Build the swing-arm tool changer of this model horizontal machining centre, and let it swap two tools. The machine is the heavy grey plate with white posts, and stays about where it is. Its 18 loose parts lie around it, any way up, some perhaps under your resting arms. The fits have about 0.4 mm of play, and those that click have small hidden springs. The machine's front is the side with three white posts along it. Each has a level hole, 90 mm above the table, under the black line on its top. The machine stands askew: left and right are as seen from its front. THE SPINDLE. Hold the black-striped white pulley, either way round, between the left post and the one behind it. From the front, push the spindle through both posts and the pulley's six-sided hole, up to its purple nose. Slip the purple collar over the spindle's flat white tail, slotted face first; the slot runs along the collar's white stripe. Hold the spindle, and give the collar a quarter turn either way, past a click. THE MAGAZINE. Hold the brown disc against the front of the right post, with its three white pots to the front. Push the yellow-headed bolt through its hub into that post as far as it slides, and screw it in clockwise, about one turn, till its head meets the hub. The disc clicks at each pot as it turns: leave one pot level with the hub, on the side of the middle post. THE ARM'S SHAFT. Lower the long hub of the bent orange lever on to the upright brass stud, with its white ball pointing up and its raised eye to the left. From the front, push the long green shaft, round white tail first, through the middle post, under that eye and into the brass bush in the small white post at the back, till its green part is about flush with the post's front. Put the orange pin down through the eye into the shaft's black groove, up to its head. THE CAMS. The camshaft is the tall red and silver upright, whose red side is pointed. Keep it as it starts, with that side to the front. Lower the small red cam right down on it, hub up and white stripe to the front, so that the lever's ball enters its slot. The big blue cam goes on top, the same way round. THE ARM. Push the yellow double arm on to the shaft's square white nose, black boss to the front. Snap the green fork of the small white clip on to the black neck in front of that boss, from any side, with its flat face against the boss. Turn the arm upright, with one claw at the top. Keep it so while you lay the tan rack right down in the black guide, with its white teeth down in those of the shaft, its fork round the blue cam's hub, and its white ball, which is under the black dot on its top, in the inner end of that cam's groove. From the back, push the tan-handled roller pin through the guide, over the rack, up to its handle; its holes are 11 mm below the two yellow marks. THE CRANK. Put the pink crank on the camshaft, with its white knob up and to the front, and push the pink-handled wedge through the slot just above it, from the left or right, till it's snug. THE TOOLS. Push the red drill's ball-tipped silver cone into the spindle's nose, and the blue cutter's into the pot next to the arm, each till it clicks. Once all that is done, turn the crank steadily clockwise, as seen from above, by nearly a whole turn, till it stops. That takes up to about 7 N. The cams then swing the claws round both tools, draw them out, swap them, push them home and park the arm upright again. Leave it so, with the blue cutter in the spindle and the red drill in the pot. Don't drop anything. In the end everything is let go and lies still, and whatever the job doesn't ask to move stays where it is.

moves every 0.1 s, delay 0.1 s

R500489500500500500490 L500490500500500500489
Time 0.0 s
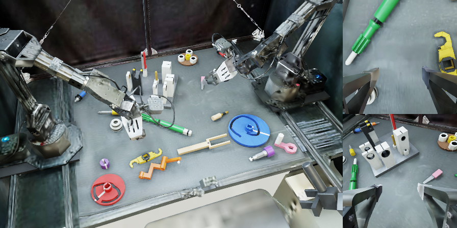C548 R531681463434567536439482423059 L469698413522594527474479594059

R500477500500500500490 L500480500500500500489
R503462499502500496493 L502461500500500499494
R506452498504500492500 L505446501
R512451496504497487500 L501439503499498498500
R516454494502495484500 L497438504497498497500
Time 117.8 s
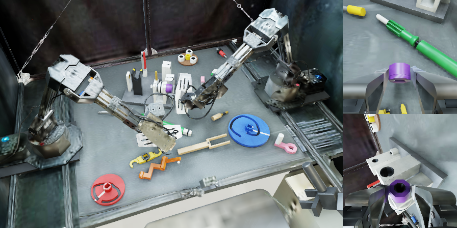C548 R495692463463546581512416553034 L480704415480565574404502472029

L498511503
L497511503
L496510503
L496507503
L496507503
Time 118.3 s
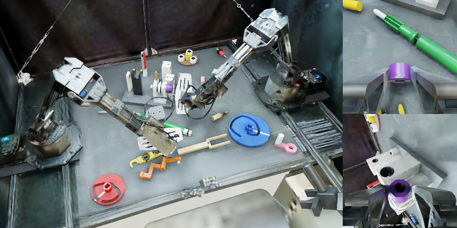C548 R495692463463546581512416553034 L480707415480564574404502472029

L497508503
L496508503
L496506503
L496505503
L496504503
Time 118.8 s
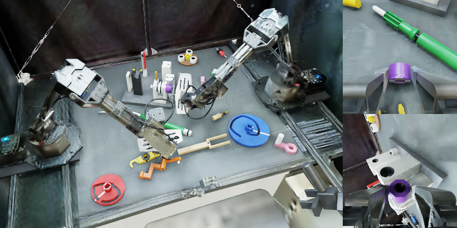C548 R495692463463546581512416553034 L480709415480564574404502472029

L496504503
L497503503
L496503503
L497502503
L497502503
L497502503
L497502503
L497502503
L496502503
L497501502
hold
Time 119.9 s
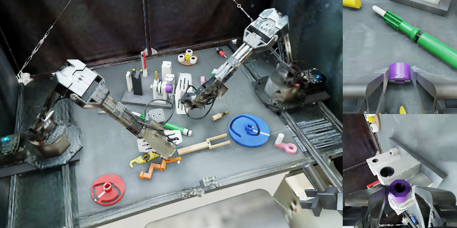C548 R495692463463546581512416553034 L480710415480563575404501473029

L499501501
L500502501
L499502501
L500503500
L500503500
L500500500
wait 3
L500500500500500500518
L500500500500500500518
L500500500500500500516
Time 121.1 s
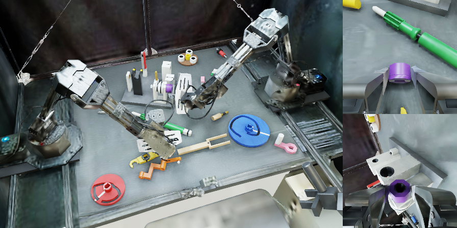C548 R495692463463546581512416553034 L480710416480563575404501473044

hold
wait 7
L501497497
L502494494
L503491490
L506488487
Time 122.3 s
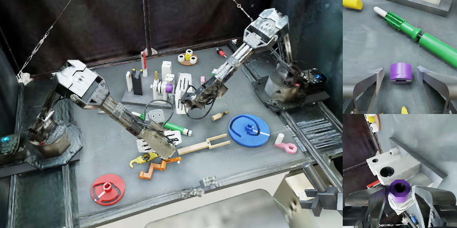C548 R495692463463546581512416553034 L479709415479562575404501473046

L506487486
L507486486
L506486486
L506485487
L494469490495504504500
